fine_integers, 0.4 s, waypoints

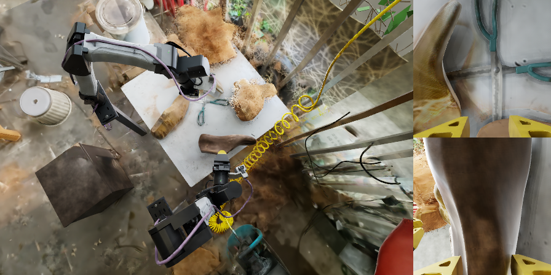R 338 -191 61, 56 76 -33, -13 -31 -94, 31. L 390 80 125, 31 -15 -94, -66 -75 -10, 26. Camera 236 -235 912, 10 16 -98, 85 -53 0
33790,-19068,6112,-18633,5340,-4813,3085,38959,7982,12453,28607,-11051,5389,2590

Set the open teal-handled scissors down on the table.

32181,-17914,6203,-18377,4138,-3892,0,40076,6968,10223,28696,-11700,5489,1942
